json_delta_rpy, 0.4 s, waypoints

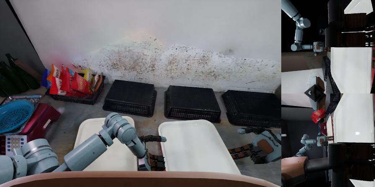R 353 -468 189, 10 97 20, 49 -22 84, 125, tips -77 -51 121, -118 -193 102, -94 -206 97, -14 -81 62, 5 -92 53. L 319 -115 182, 21 -95 21, -38 -28 -88, 126, tips -79 58 117, -112 200 96, -87 213 92, -12 82 60, 8 91 51. Base. Camera 59 -1 806, 71 0 -70, 1 -100 0

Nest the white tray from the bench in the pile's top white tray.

{"right": {"position": {"x": 0.9, "y": 16.0, "z": 23.7}, "rotation": {"roll": 0.0, "pitch": 0.3, "yaw": -0.3}, "grip": 0.85, "thumb": {"thumb_x": 0.0, "thumb_y": -0.1, "thumb_z": 0.0}, "index": {"index_x": 0.1, "index_y": 0.1, "index_z": 0.1}, "middle": {"middle_x": 0.1, "middle_y": 0.1, "middle_z": 0.1}, "ring": {"ring_x": 0.0, "ring_y": 0.0, "ring_z": 0.1}, "little": {"little_x": 0.0, "little_y": 0.0, "little_z": 0.1}}, "left": {"position": {"x": 0.9, "y": 16.0, "z": 24.8}, "rotation": {"roll": 0.0, "pitch": 0.3, "yaw": 0.1}, "grip": 0.84, "thumb": {"thumb_x": 0.1, "thumb_y": 0.3, "thumb_z": -0.1}, "ring": {"ring_x": 0.0, "ring_y": -0.1, "ring_z": -0.1}, "little": {"little_x": 0.0, "little_y": 0.0, "little_z": -0.1}}, "base": {"forward": 0.0, "left": 0.0, "turn_left": -0.1}}
